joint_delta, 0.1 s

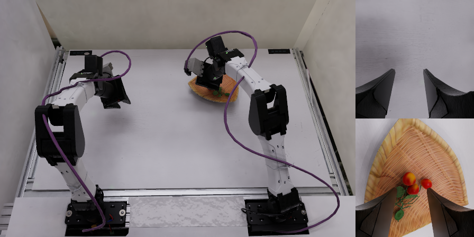R joints 20 137 122 -50 -10 -59, 517 -110 73, 33 32 -89, 94 -19 29, 48. L joints 0 105 76 -34 19 -18, 406 245 92, 43 -32 -85, 14 -90 41, 47. Camera -183 24 963, 51 0 -86, 0 -100 -1

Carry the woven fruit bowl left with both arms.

R490491555455489526501 L478540536554565448499
